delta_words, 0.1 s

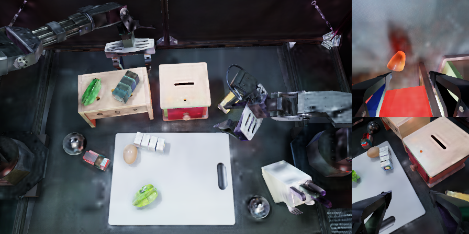R 115 676 277, -66 72 20, 45 17 88, 63. L -139 776 474, 11 95 -30, 99 -10 6, 63. Camera 833, -1 93 38, 100 1 0

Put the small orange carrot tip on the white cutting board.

R right 0 L right 1 down 7 near 1 tipaway 0
